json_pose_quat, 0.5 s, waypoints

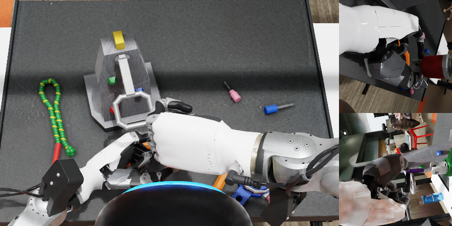R 277 -10 245, 75 21 -62, -30 95 -3, 6, tips 5 90 179, -5 114 176, -14 82 116, -32 84 115, -51 89 116. L 257 -9 116, -9 -99 10, -97 11 22, 28, tips -3 -78 182, -12 -123 179, -21 -81 116, -38 -83 114, -56 -87 113. Camera 2 17 861, 42 -3 -91, -1 -100 3
{"right": {"position": [0.277, -0.010, 0.245], "rotation": [0.430, -0.142, 0.890, 0.051], "gripper": 0.006, "thumb": [0.005, 0.090, 0.179], "index": [-0.005, 0.114, 0.176], "middle": [-0.014, 0.082, 0.116], "ring": [-0.032, 0.084, 0.115], "little": [-0.051, 0.089, 0.116]}, "left": {"position": [0.257, -0.009, 0.116], "rotation": [0.600, 0.503, -0.444, 0.436], "gripper": 0.028, "thumb": [-0.003, -0.078, 0.182], "index": [-0.012, -0.123, 0.179], "middle": [-0.021, -0.081, 0.116], "ring": [-0.038, -0.083, 0.114], "little": [-0.056, -0.087, 0.113]}}

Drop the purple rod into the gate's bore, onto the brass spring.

{"right": {"position": [0.281, -0.013, 0.243], "rotation": [0.424, -0.132, 0.894, 0.053], "gripper": 0.000}, "left": {"position": [0.257, -0.010, 0.116], "gripper": 0.000, "thumb": [-0.003, -0.077, 0.183]}}
